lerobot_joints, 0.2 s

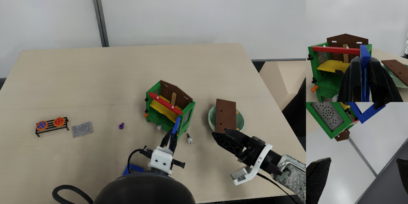R joints 41 -89 -45 -18 -61 -24 -30, 276 -191 229, 71 68 -18, -47 65 60, 80. L joints -25 6 -50 -16 -6 10 37, 303 -72 181, 89 -37 26, -38 -92 0, 9. Camera 19 2 671, 63 -3 -78, -2 -100 2
{"right_j1.pos": 41.3, "right_j2.pos": -88.8, "right_j3.pos": -44.9, "right_j4.pos": -17.8, "right_j5.pos": -60.6, "right_j6.pos": -23.6, "right_j7.pos": -30.4, "right_grip.pos": 98, "left_j1.pos": -25.1, "left_j2.pos": 6.4, "left_j3.pos": -49.8, "left_j4.pos": -16.2, "left_j5.pos": -5.7, "left_j6.pos": 9.6, "left_j7.pos": 37.5, "left_grip.pos": 11}

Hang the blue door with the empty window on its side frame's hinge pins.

{"right_j1.pos": 44.4, "right_j2.pos": -85.9, "right_j3.pos": -53.4, "right_j4.pos": -20.7, "right_j5.pos": -69.1, "right_j6.pos": -33.2, "right_j7.pos": -27.9, "right_grip.pos": 98, "left_j1.pos": -25.1, "left_j2.pos": 6.4, "left_j3.pos": -49.8, "left_j4.pos": -16.2, "left_j5.pos": -5.7, "left_j6.pos": 9.6, "left_j7.pos": 37.5, "left_grip.pos": 0}
